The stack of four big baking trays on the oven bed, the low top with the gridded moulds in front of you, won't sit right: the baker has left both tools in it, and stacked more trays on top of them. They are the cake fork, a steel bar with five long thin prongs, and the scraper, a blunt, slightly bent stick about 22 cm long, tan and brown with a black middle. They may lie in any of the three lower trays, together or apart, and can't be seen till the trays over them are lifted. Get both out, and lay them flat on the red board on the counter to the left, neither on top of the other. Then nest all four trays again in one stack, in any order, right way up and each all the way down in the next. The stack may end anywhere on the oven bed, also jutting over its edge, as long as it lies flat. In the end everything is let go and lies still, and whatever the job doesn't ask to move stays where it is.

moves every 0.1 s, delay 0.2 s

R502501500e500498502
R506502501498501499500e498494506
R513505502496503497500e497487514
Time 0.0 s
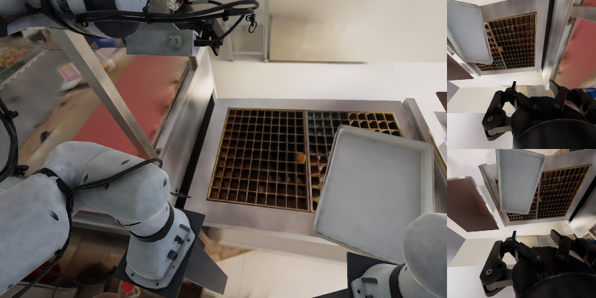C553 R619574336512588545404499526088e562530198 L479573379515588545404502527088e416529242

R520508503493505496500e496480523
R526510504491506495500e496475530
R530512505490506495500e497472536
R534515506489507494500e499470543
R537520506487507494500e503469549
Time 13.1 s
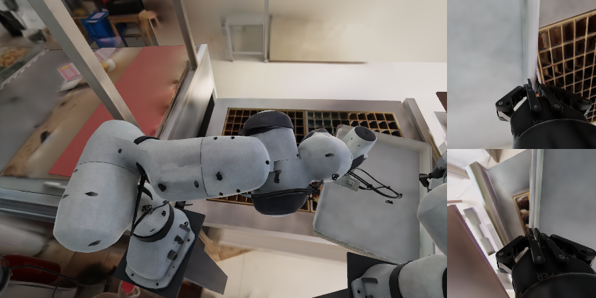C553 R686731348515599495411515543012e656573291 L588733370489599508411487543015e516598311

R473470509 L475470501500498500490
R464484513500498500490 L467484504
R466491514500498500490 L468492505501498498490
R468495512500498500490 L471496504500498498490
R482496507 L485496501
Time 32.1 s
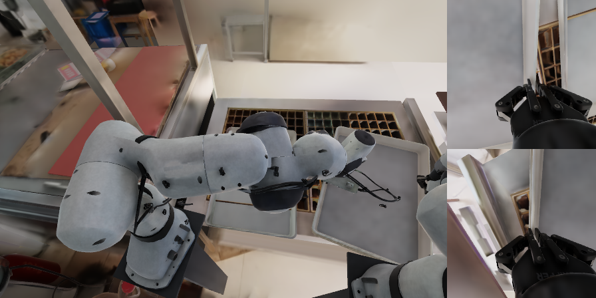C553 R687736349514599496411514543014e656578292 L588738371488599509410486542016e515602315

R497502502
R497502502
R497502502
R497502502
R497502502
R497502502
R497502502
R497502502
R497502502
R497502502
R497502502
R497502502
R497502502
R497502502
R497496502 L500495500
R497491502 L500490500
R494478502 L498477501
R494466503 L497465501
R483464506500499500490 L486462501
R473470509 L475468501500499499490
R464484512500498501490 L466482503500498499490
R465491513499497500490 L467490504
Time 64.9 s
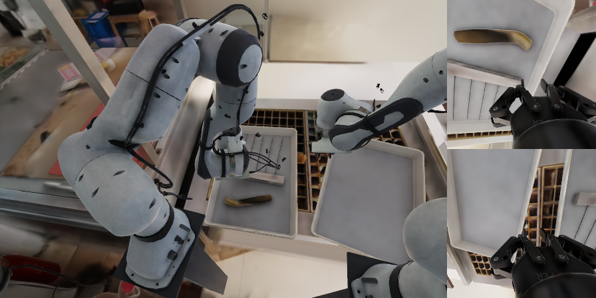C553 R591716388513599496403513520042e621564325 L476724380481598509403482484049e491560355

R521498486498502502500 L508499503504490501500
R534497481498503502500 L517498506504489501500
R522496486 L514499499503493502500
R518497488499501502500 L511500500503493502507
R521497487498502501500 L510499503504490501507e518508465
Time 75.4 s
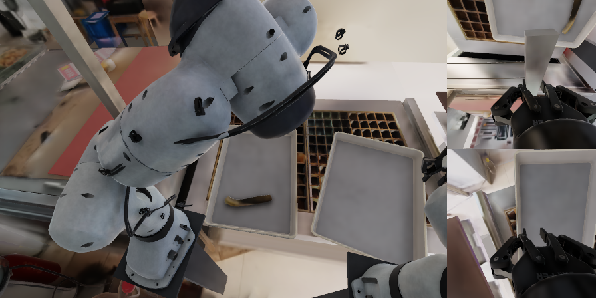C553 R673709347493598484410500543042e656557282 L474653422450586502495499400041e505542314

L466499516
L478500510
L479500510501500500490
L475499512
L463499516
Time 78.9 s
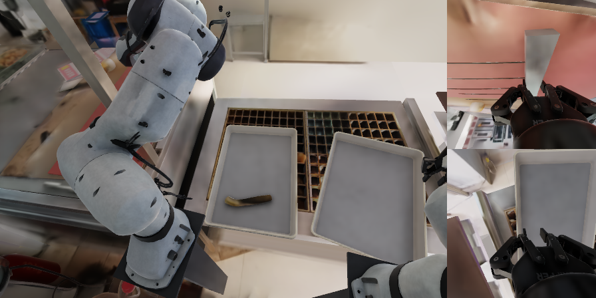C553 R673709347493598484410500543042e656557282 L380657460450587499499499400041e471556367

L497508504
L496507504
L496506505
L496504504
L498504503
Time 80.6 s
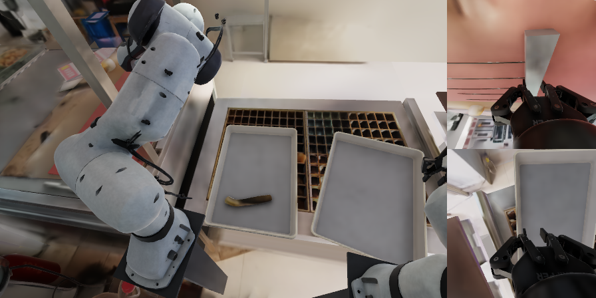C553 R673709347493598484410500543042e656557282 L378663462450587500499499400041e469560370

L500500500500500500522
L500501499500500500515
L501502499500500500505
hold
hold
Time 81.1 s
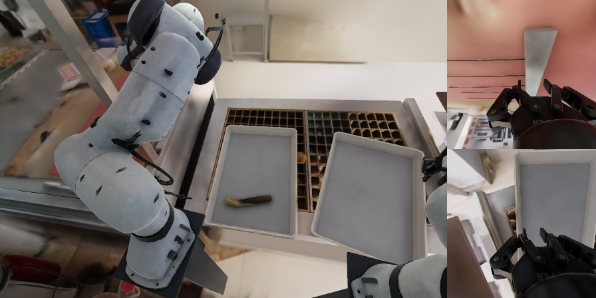C553 R673709347493598484410500543042e656557282 L377663462450586500499499400063e469560370

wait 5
L503494500
L506488500
L517479498
L524473496
L531478494
L534487492
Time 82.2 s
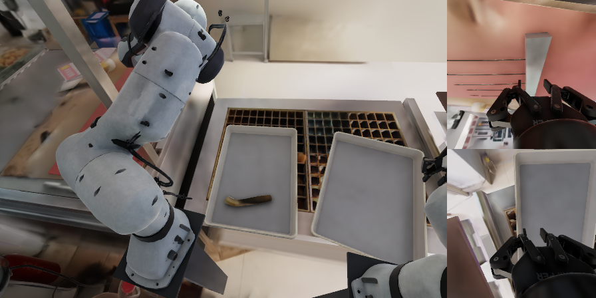C553 R673709347493598484410500543042e656557282 L382657463450586501499500400063e472558368

L529495493
L529497493
L530497492
L534498492
L522498494
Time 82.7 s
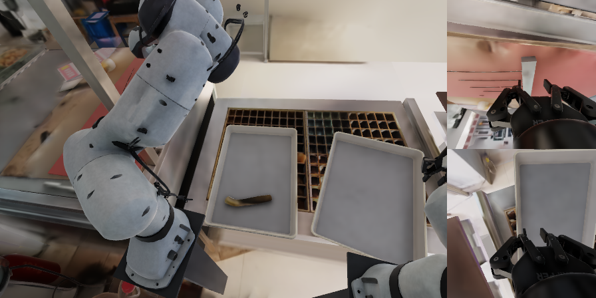C553 R673709347493598484410500543042e656557282 L398652460450586501499500400063e481553360

L521499494
L524499494
L537499492
L525498493
L519498494e511502490
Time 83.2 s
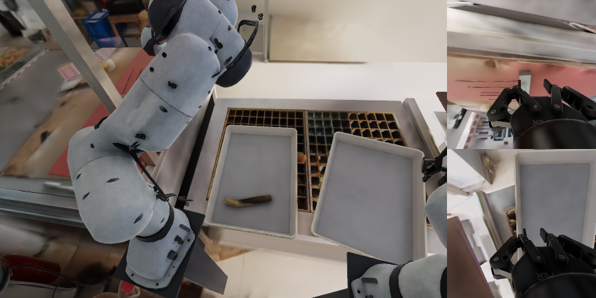C553 R673709347493598484410500543042e656557282 L413652458450587501499500400063e487552355

L522499495e510503491
L537499493
L525499494
L519499495
L522500495
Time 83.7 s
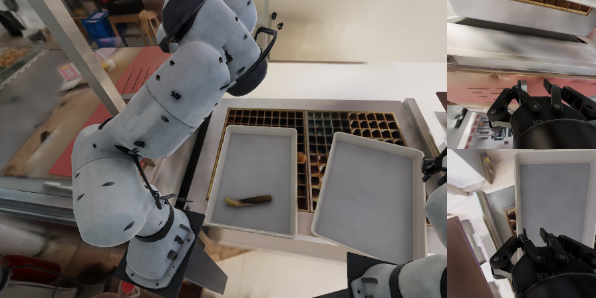C553 R673709347493598484410500543042e656557282 L428652455449586501499500400063e494552348

L538500493
L526499493
L518500493
L521503492
L533504489
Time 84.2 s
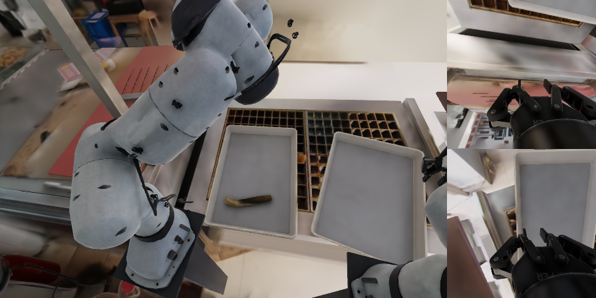C553 R673709347493598484410500543042e656557282 L441651452449586501499500400063e499552341

L530508481
L519513477
L515515477500499500500
L517516477
L515517475500499500500
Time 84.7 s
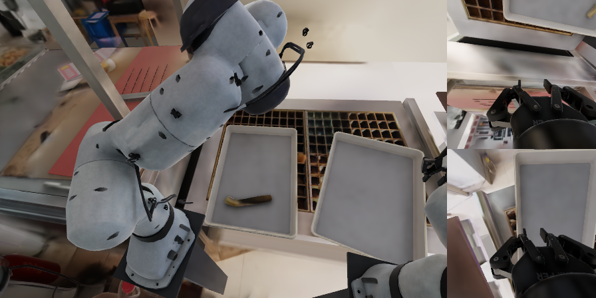C553 R673709347493598484410500543042e656557282 L454656444449586500500500400063e503552335

L514520473e511506482
L508512483e507505488
L508512484
L510515480499499500500
L515520472
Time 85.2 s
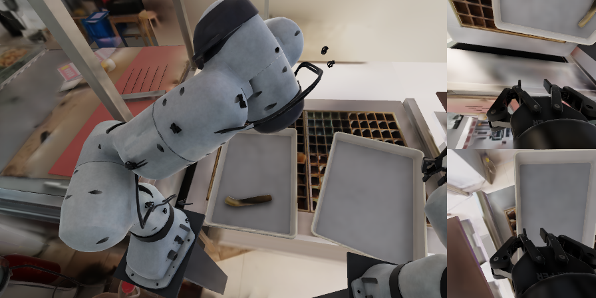C553 R673709347493598484410500543042e656557282 L461664433449586500500500400063e508554326

L511512482
L509511483501499500500
L510515480
L515521472
L511513481
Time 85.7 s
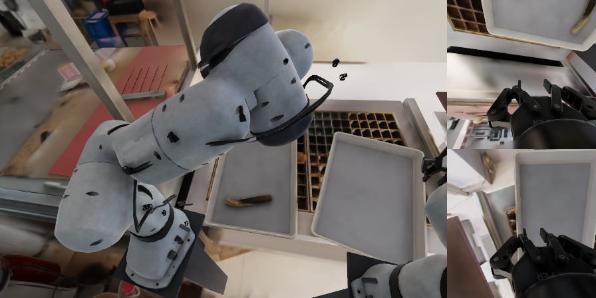C553 R673709347493598484410500543042e656557282 L467671422449586498502500400063e510555320

L509512484
L510515481499499499500
L516521472
L511512481
L509511483501499500500
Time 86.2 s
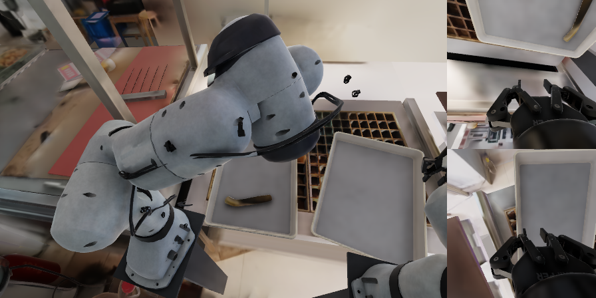C553 R673709347493598484410500543042e656557282 L473679411449586498503499400063e512557314

L510515480
L515522472
L511513481
L509512483
L511515480499499499500
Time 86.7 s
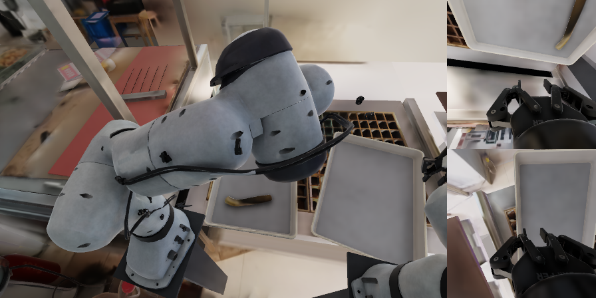C553 R673709347493598484410500543042e656557282 L479687400449586498504500400063e514558307

L516521472
L511513482e503508487
L509512484500499500504e503509487
L511515479
L516520472
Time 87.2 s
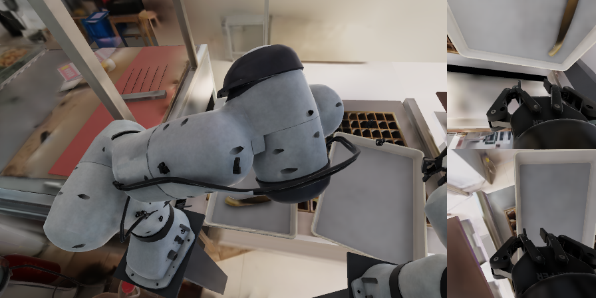C553 R673709347493598484410500543042e656557282 L485694390450586498504500400063e515561301

L510513482
L509513484
L511515480500499500500
L517521471
L511513481
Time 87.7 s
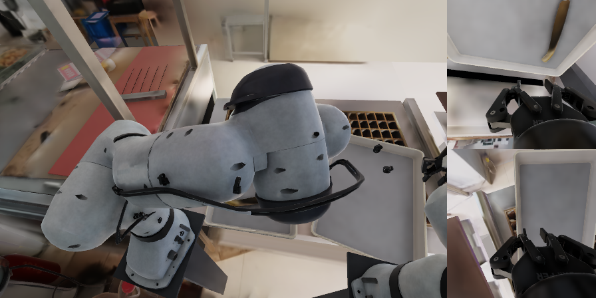C553 R673709347493598484410500543042e656557282 L490702380450586497506500400067e516564295

L510513483500499500500
L512515481
L516521473
L510514482
L508511485
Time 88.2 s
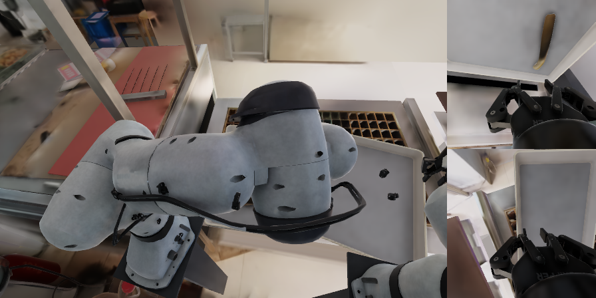C553 R673709347493598484410500543042e656557282 L497710369450586496507500400067e516567290

L509510486
L510512483499499500500
L508510486
L506507490
L505505492
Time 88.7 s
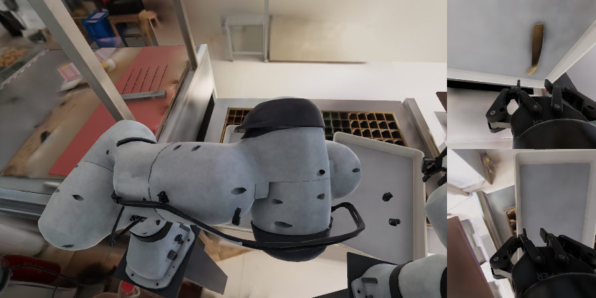C553 R673709347493598484410500543042e656557282 L501716361450586497507500400067e516570287

L504505493
L504505493
L505505493
L504505493
L504505493
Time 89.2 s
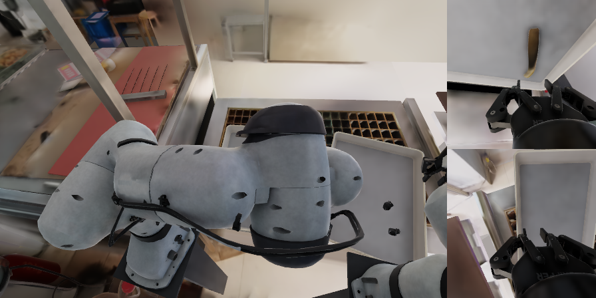C553 R673709347493598484410500543042e656557282 L503718357450586496507500400067e516572285

L503503495
L502501497
L501500498
hold
hold
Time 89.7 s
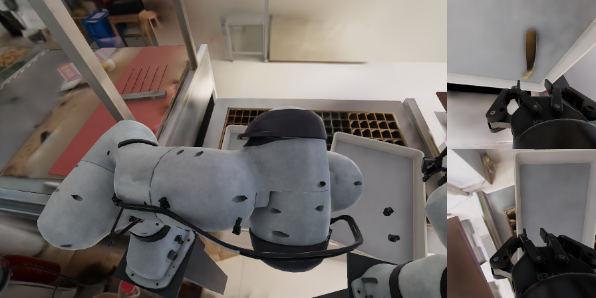C553 R673709347493598484410500543042e656557282 L504719356449586496507500400067e516573284

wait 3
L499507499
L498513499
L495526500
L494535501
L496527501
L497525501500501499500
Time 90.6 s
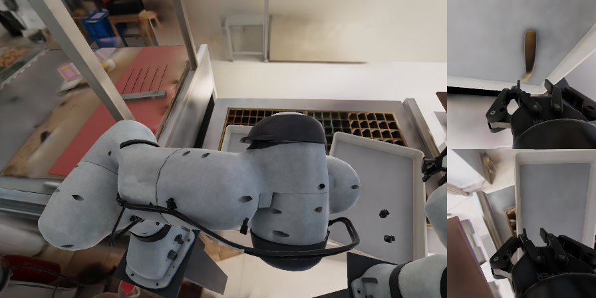C553 R673709347493598484410500543042e656557282 L503726355449586496508500400067e517577285

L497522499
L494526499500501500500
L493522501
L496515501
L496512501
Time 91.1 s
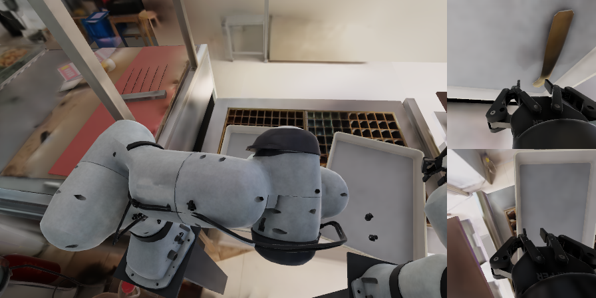C553 R673709347493598484410500543042e656557282 L500739354449586497506500400067e518587288

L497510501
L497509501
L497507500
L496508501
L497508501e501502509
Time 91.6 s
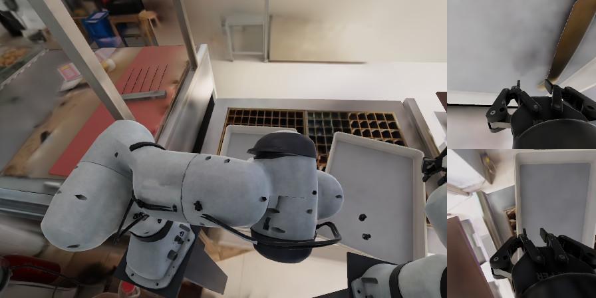C553 R673709347493598484410500543042e656557282 L498743354449586496506500400067e518591290

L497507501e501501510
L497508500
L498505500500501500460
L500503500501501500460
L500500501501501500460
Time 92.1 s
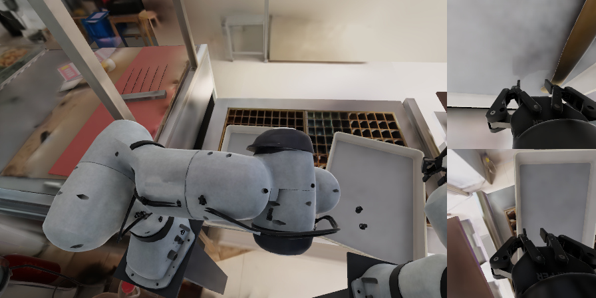C553 R673709347493598484410500543042e656557282 L496746354449586496507499400066e518592293

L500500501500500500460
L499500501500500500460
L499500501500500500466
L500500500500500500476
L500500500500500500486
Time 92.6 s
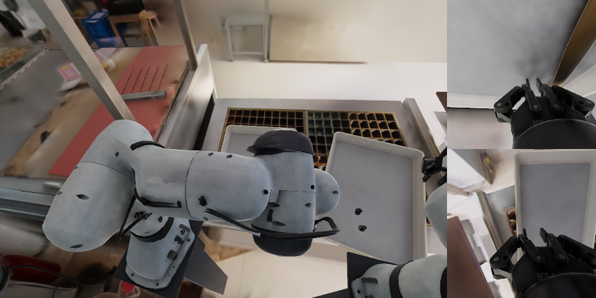C553 R673709347493598484410500543042e656557282 L496747354450586497506500400019e518593292

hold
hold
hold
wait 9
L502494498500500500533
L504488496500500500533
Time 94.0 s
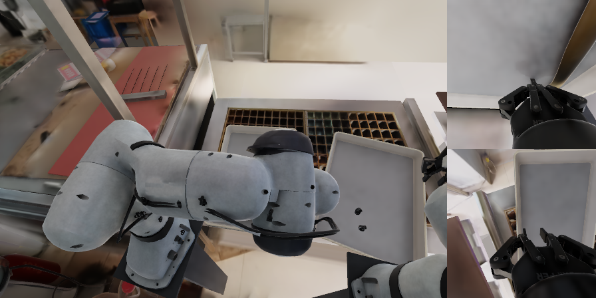C553 R673709347493598484410500543042e656557282 L496747354450586497506500400000e518592292

L510474489500500500540
L514466484500499501536
L519460478500499501540
L521461476500498501532
L521465476500498500527
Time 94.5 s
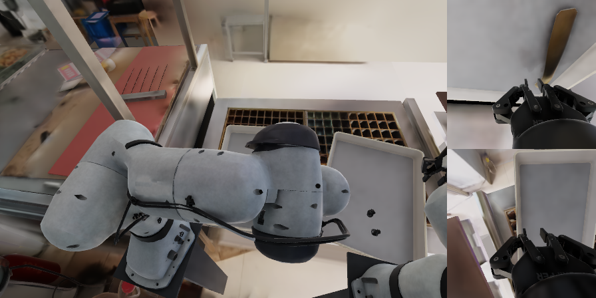C553 R673709347493598484410500543042e656557282 L502736349450587496507500400036e517583288

L520467478500498500518
L513477485501498501508
L508484489
L502495496
L500498499
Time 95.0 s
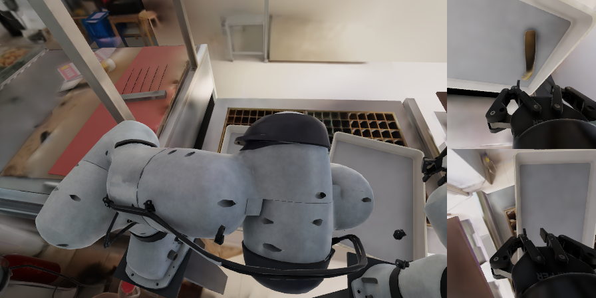C553 R673709347493598484410500543042e656557282 L512721339450587495511500401068e515569279

hold
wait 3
L499506500
L498512500
L496526500
L495536501500501499500
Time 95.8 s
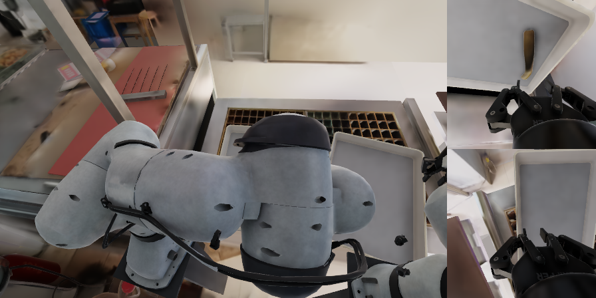C553 R673709347493598484410500543042e656557282 L512721338449586495510500401068e514570278

L496528501
L497524500
L497521499
L495525500
L494523502
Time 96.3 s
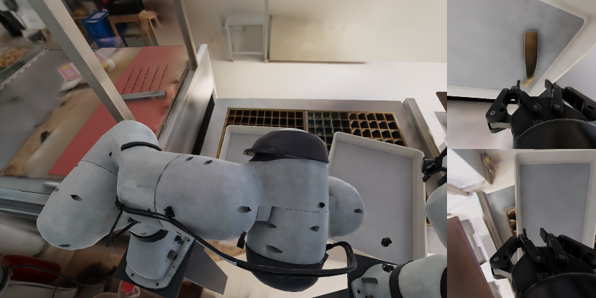C553 R673709347493598484410500543042e656557282 L510733338450586495509500400068e516579280

L497516500
L497512499
L496510500
L497508500
L498507500
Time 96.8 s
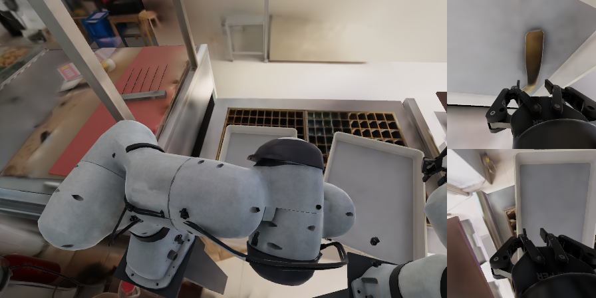C553 R673709347493598484410500543042e656557282 L507742338449586496509500400068e517587282

L497508500
L496508500
L497508500
L498507500
L499505500500500500460
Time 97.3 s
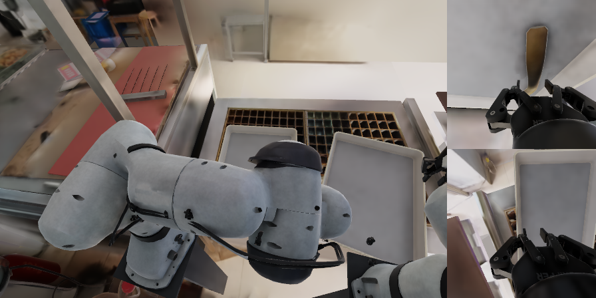C553 R673709347493598484410500543042e656557282 L505745338449586496509500400068e517589283

L500502500500500500460
L501501500500500500460
L500500500500500500460
L499500500500500500460
L499500500500500500460
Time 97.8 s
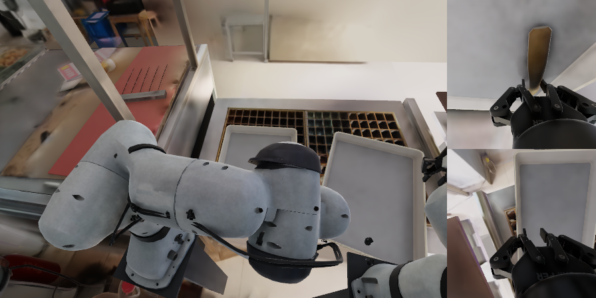C553 R673709347493598484410500543042e656557282 L505747338449586496509500400044e517590283

L500500500500500500460
L500501500500500500460
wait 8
L500494500
L500488500
L500473500
L500462500
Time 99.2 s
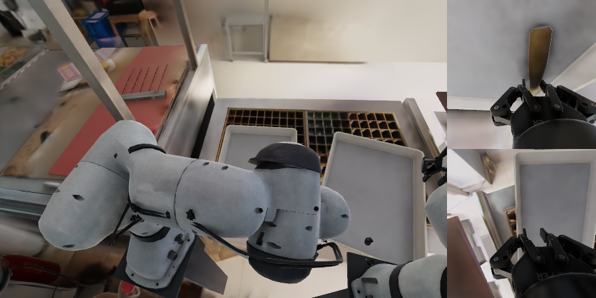C553 R673709347493598484410500543042e656557282 L504746338449586495509500400043e517589283

L495455507
L490456514
L483458525
L480459530
L477460534499499500490
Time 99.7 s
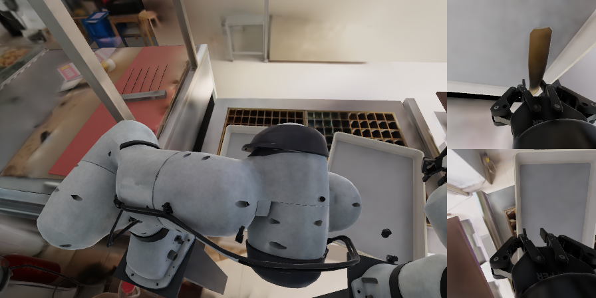C553 R673709347493598484410500543042e656557282 L502728343450586496509501400043e516575281

L478460534
L479460534
L478460533500499500490
L478460532
L477460533499499500490
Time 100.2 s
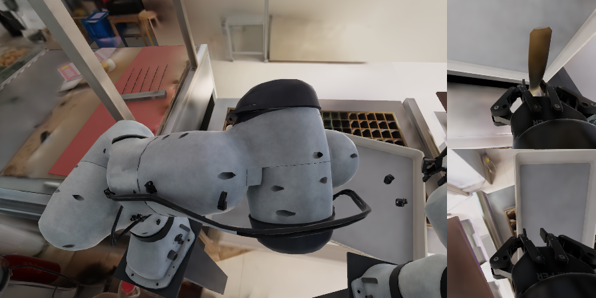C553 R673709347493598484410500543042e656557282 L491709361450586495510500401043e515563288

L478460533
L478461533499499500490e495483512
L478461532e495486510
L478461532499499501490
L478461532
